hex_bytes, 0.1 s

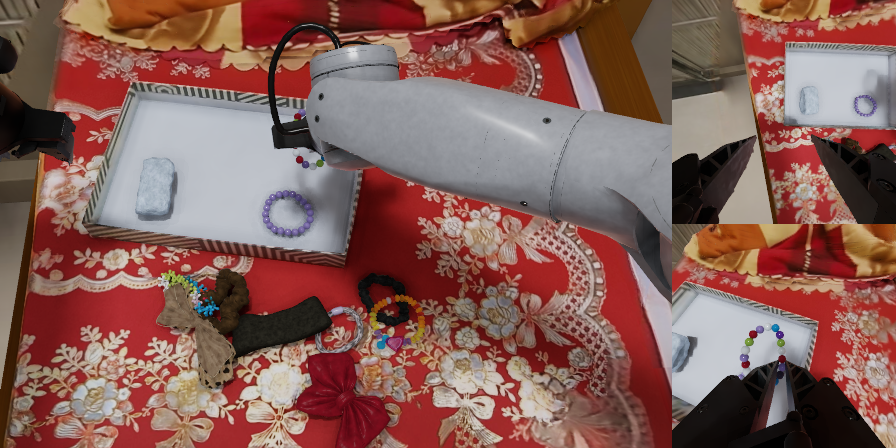R -9 682 503, -10 86 50, 98 2 17, 7. L -321 602 414, 2 97 24, 100 0 -10, 69. Camera 786, 0 87 49, 100 0 0

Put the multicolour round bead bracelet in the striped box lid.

8667F38AB8118367D2FBC80080080080080080026D
